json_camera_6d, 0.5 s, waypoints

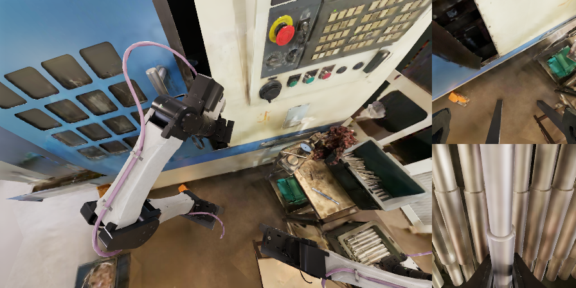R 699 529 601, 7 47 88, 38 80 -46, 13. L -1 -50 495, 29 0 96, 93 22 -28, 90. Camera 894, -17 -43 -89
{"right": {"position": [0.699, 0.529, 0.601], "rotation": [0.922, -0.369, 0.121, 0.382, 0.804, -0.455], "gripper": 0.013}, "left": {"position": [-0.001, -0.050, 0.495], "rotation": [0.215, -0.975, -0.062, 0.932, 0.224, -0.284], "gripper": 0.090}}

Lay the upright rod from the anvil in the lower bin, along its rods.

{"right": {"position": [0.697, 0.529, 0.602], "rotation": [0.922, -0.368, 0.123, 0.382, 0.806, -0.452], "gripper": 0.024}, "left": {"position": [-0.001, -0.050, 0.495], "rotation": [0.215, -0.975, -0.062, 0.932, 0.224, -0.284], "gripper": 0.090}}
